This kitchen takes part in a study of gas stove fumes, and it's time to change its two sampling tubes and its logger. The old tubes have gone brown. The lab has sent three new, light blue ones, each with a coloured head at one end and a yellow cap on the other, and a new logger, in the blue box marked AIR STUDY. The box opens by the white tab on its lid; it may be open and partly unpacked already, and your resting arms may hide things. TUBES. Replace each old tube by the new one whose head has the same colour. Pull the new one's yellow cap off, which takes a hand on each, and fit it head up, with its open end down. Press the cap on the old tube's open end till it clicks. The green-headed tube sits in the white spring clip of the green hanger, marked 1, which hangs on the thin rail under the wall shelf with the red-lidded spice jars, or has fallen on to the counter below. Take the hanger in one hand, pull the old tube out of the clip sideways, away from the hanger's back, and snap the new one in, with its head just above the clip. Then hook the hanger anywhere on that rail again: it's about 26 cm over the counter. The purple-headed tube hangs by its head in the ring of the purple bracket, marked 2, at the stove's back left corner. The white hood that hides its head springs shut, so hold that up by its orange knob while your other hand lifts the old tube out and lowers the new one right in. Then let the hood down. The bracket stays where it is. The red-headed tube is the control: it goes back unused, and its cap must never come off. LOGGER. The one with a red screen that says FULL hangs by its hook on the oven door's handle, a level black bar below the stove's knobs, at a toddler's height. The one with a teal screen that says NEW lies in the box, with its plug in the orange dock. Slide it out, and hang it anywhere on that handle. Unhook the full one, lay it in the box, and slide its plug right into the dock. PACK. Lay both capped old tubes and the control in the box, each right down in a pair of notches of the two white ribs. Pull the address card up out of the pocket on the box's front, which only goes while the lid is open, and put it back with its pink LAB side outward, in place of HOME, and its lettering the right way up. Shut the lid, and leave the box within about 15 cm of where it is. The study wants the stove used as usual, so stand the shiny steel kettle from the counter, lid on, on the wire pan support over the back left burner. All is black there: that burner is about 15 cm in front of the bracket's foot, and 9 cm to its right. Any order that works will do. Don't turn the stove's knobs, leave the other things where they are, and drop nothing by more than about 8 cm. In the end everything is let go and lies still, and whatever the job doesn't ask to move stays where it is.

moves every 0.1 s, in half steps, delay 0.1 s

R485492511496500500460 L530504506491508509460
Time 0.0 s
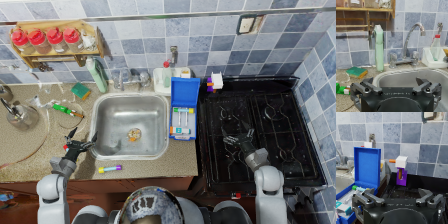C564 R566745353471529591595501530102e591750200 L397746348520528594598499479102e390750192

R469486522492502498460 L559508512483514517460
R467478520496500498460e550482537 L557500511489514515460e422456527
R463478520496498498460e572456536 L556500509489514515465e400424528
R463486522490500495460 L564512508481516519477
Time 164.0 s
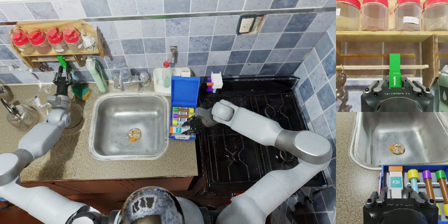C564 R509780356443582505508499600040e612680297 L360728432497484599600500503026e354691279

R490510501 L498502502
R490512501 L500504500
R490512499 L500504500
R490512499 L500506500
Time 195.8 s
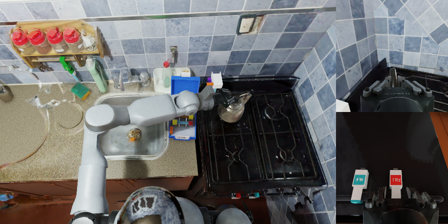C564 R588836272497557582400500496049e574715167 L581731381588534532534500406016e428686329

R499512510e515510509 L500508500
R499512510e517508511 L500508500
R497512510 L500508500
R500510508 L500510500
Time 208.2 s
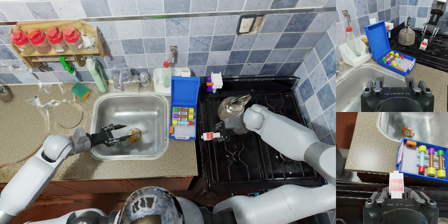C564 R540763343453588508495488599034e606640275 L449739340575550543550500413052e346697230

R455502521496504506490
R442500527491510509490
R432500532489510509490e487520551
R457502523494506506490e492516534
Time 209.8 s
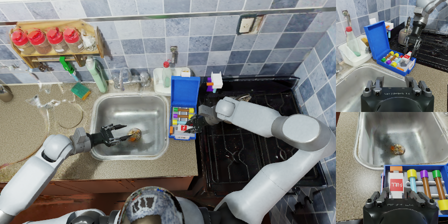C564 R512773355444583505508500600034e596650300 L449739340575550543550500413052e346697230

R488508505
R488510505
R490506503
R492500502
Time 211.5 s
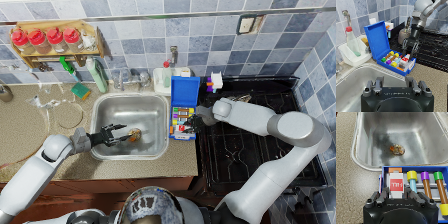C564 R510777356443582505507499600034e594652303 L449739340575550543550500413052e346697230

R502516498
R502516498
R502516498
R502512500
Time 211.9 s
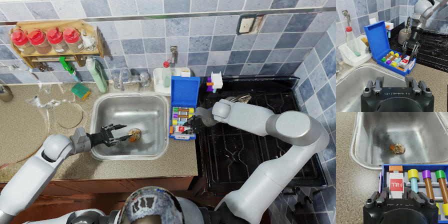C564 R510780356443582505507499600034e594654305 L449739340575550543550500413052e346697230

R502512500
R502514500
R502510498
R502510498
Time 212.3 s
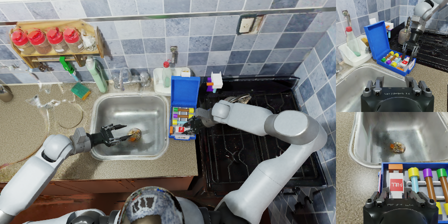C564 R510782356443582505508499600034e593655306 L449739340575550543550500413052e346697230

R502514500
R502512498
R502510498
R502512500
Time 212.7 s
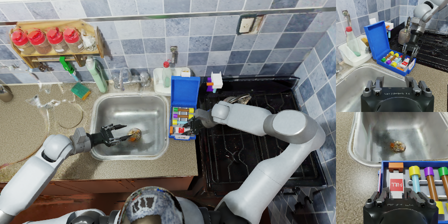C564 R510783356443582505508499600034e593656307 L449739340575550543550500413052e346697230

R502512498
R500500500
R500500500500500500490
hold
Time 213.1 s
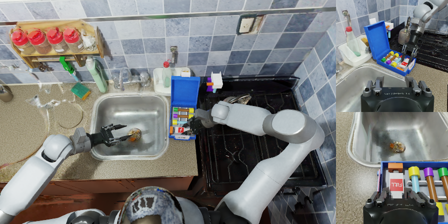C564 R509783356443582505507499600034e593656307 L449739340575550543550500413052e346697230

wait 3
R502502498
R502504496
R500504498
R498504498
R496504496
R496504494
R496504496
R496504500
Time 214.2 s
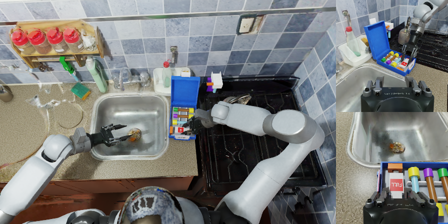C564 R509783356443582506508498600034e593656307 L449739340575550543550500413052e346697230

R492504498
R490504495
R490504495
R488504495
R486504495
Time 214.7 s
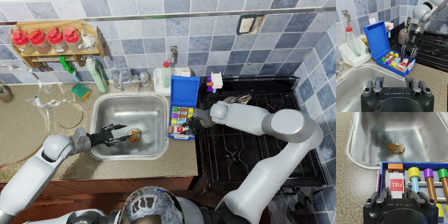C564 R507783357443582506508498600034e592656308 L449739340575550543550500413052e346697230

R486504495
R490504493
R496504494
R498504494
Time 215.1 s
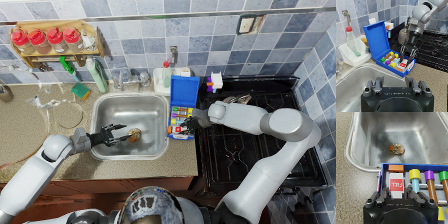C564 R505783357443582506508498600034e591656308 L449739340575550543550500413052e346697230

R498504494
R498504494
R498504494
R498504494
R498504494
R496504494498504500490
R494504492498506500490
R494504494
R492504494
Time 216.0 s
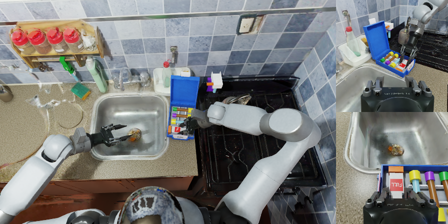C564 R504784357443582507510499599034e591656309 L449739340575550543550500413052e346697230

R490504495
R488504495
R492504496
R496504494
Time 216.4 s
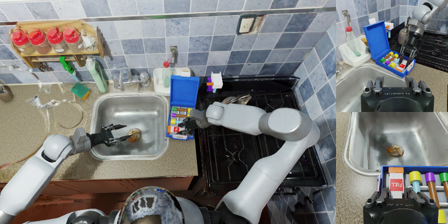C564 R503783357443582507511499599034e591656309 L449739340575550543550500413052e346697230

R500504494
R500504494
R498504494
R498504494
R500504494
R500504494
R498504494500500498514
R498504494500500498507
R500502494498500500506
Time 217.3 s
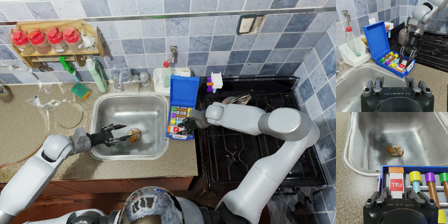C564 R503784356443582508511498599041e590656309 L449739340575550543550500413052e346697230

hold
hold
hold
R524466497
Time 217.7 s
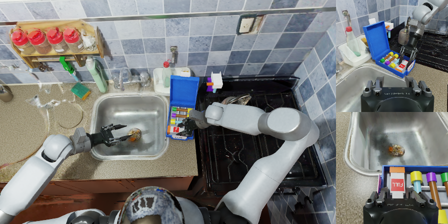C564 R503784356443582507510499599040e591655307 L449739340575550543550500413052e346697230

R546432495500500498500
R536432496501502484500
R513450491500502472500
R493464482498498468500
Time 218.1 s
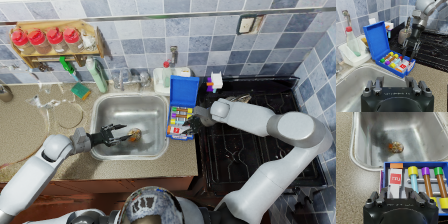C564 R510773353455589505512500599040e588645302 L449739340575550543550500413052e346697230

R489468483498496468500
R489472485498498466500
R489472485498498466500
R487476485498498466500
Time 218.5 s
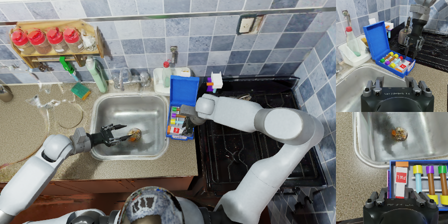C564 R509769349475597503512500599040e576636303 L449739340575550543550500413052e346697230

R487478487498498468500
R486490493499498476500
R488502499501498484500e424476501
R492508500501500488500e432482502
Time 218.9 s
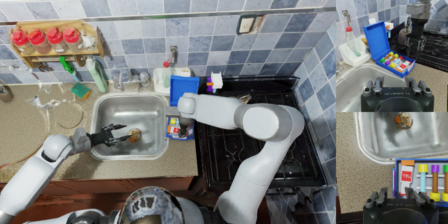C564 R507768346493600500512501599040e561630304 L449739340575550543550500413052e346697230

R496508502503500486500
R494506502501500486500
R492506500501498490500
R492502504
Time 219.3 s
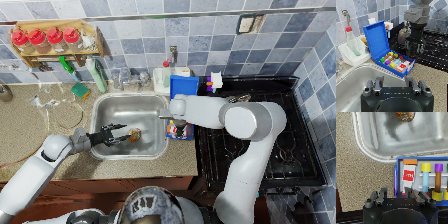C564 R507770345502600500511500599040e552629305 L449739340575550543550500413052e346697230

R496498506
R496496506
R496496504
R496498504
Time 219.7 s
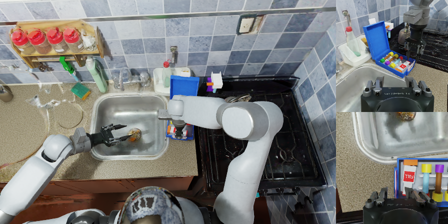C564 R507770345502600500511500599040e551629305 L449739340575550543550500413052e346697230

R498498504
hold
hold
hold
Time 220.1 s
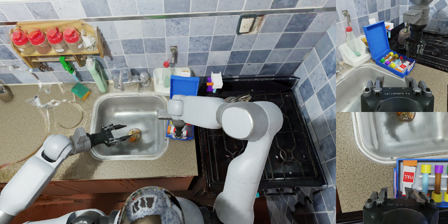C564 R506770346502600500511499599040e551630306 L449739340575550543550500413052e346697230

R486512525502500508500
R475520545501500514500
R477522545501502514500
R484526533501502510500
R491530523
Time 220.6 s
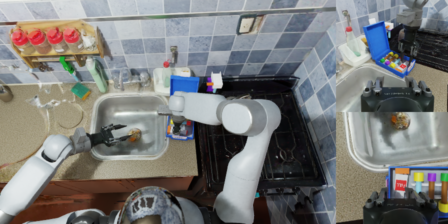C564 R501774354493600502511499599040e552634310 L449739340575550543550500413052e346697230

R495528516500500504500
R495520514
R500518506e511520515
R502518502e513518513
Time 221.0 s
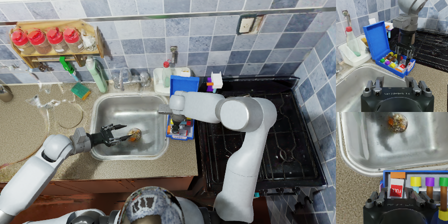C564 R500778356492600502511499599040e552638313 L449739340575550543550500413052e346697230

R500518498
R500516500
R500516502
R500516500
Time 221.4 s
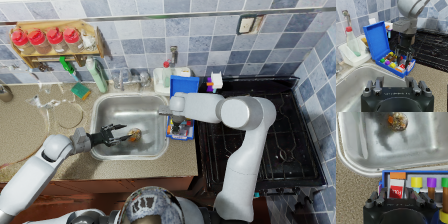C564 R500781356492600502511499599040e553641315 L449739340575550543550500413052e346697230

R500510500
R502504498
hold
hold
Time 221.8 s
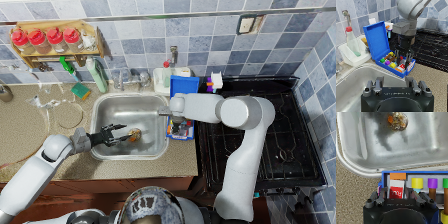C564 R500782356492600502511499599040e553641316 L449739340575550543550500413052e346697230

hold
R502502504500500500460
R502502506500500500460
R502502506500502500465
R500502504500500500466
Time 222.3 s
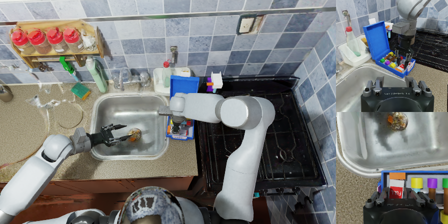C564 R500782356492600501511499599035e553642316 L449739340575550543550500413052e346697230

R498502504500500500466
R494502506
R494502504
R496502502
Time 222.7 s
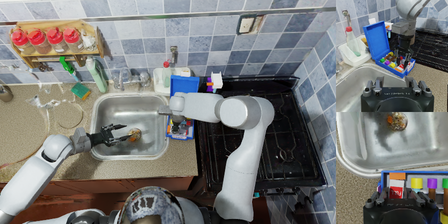C564 R500782357492600501512500599035e553642316 L449739340575550543550500413052e346697230

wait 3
R500500502
R500498502500496500490
hold
hold
R498500502
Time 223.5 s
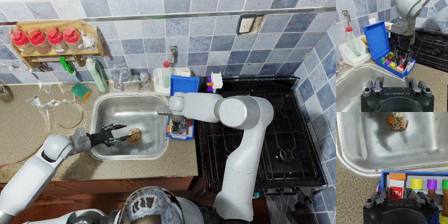C564 R500782357492600501510500599035e552642316 L449739340575550543550500413052e346697230

R494500502
R496500502
Re508506502
Re510504503
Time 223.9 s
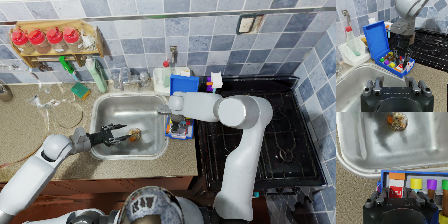C564 R499782357492600501510499600035e552642316 L449739340575550543550500413052e346697230

hold
hold
hold
R498500500500498500490
R500500500500494500490
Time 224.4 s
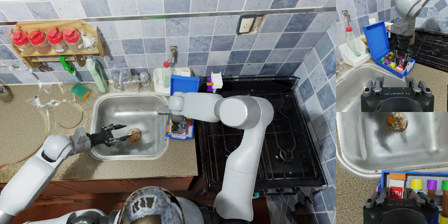C564 R499782357492600501510499600035e553642316 L449739340575550543550500413052e346697230

R500500502500492500490
R500500502500492500490
hold
hold
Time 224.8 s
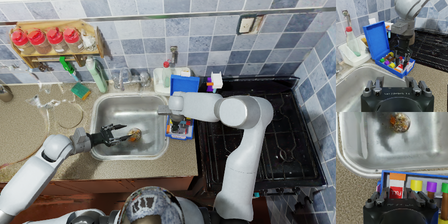C564 R499782358491600501505499600035e553643316 L449739340575550543550500413052e346697230

hold
hold
R502500500500500500514
R502500500500500500507
R502500500500500500505
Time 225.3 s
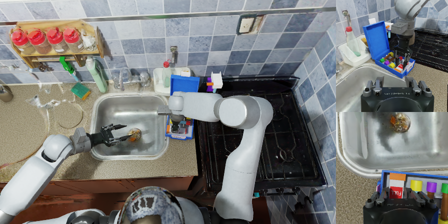C564 R499782358491600501505499600042e553642316 L449739340575550543550500413052e346697230

hold
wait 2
R502470498
R500440498
R507432490500504496500
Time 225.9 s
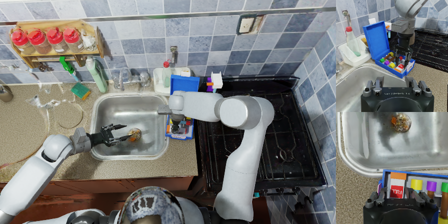C564 R500775357492600501505500600041e553639313 L449739340575550543550500413052e346697230

R514444473500508492500
R516470465500508492500
R514490469500504494500
R514500473498504494500
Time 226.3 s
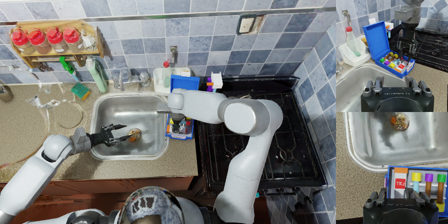C564 R502770352497600501510499600041e553633308 L449739340575550543550500413052e346697230

R509500481498504496500
R507500484500504496500e481484489
R507500484e477484487
R509500485500502494500
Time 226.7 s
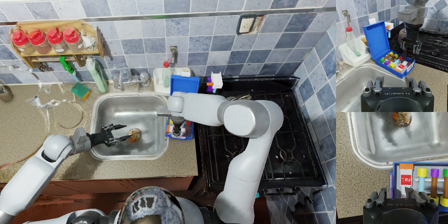C564 R504770349499600501512499599041e552631307 L449739340575550543550500413052e346697230

R509500487
R507500488500502496500
R504500492
hold
